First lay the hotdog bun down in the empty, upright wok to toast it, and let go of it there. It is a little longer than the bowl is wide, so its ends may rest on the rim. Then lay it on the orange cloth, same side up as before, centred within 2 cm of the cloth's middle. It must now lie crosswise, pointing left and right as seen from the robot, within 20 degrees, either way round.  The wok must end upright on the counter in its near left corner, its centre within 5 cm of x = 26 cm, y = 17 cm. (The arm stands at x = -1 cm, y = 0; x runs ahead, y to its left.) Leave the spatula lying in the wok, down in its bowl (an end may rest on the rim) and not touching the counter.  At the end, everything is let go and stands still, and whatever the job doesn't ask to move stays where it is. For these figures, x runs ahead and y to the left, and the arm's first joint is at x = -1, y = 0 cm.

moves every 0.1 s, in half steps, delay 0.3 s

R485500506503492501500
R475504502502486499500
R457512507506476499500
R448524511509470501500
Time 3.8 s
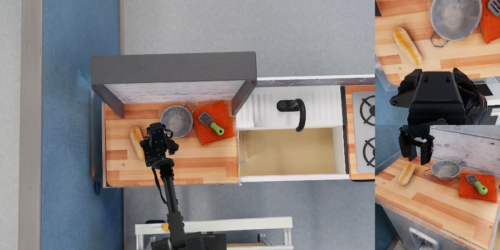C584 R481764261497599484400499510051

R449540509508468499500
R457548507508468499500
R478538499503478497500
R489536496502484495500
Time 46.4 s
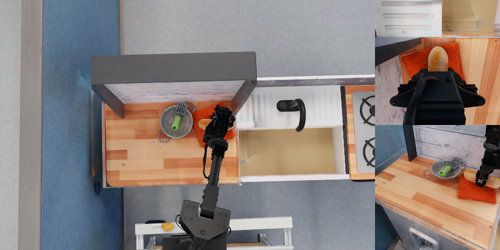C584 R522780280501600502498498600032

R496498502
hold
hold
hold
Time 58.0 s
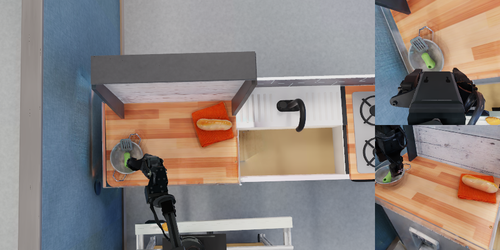C584 R468768251466593512411464529050

hold
hold
hold
hold
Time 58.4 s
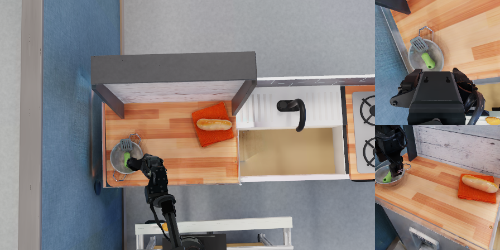C584 R468768251466593512411464529050

hold
hold
hold
hold
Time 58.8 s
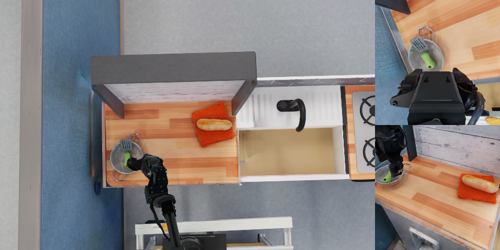C584 R468768251466593512411464529050

done
